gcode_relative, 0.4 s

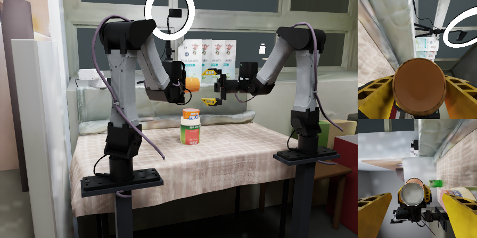R 350 -87 216, 42 91 -2, -3 -1 -100, 93. L 346 27 227, 90 -43 -1, 1 -1 100, 72. Camera -745 411 353, 92 -33 -22, -33 -94 0

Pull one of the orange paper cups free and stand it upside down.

T1 G91 G1 X0.0 Y0.0 Z0.0 A0.0 B0.0 C0.0 S93.5
T2 G91 G1 X-0.2 Y0.1 Z-0.3 A0.0 B0.0 C0.0 S70.0
